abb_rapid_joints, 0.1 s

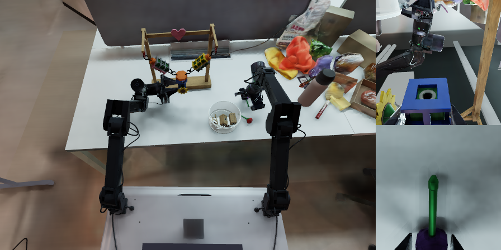R joints -1 140 125 -58 -4 170, 548 -283 18, 26 7 -96, -21 98 1, 32. L joints -6 148 98 73 78 160, 527 76 130, 9 -99 8, 100 9 1, 38. Camera -95 13 865, 48 2 -87, 1 -100 -1
T_ROB_R: MoveAbsJ [-0.6,140.2,124.9,-57.8,-4.1,169.5], vmax, fine, tool0;
T_ROB_R: g_MoveTo 32.5;
T_ROB_L: MoveAbsJ [-6.4,148.3,98.1,72.9,78.2,160.0], vmax, fine, tool0;
T_ROB_L: g_MoveTo 37.9;

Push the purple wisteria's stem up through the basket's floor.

T_ROB_R: MoveAbsJ [-0.5,140.1,125.0,-57.5,-4.2,169.6], vmax, fine, tool0;
T_ROB_R: g_MoveTo 32.7;
T_ROB_L: MoveAbsJ [-6.4,147.9,98.2,73.6,78.7,159.5], vmax, fine, tool0;
T_ROB_L: g_MoveTo 25.0;
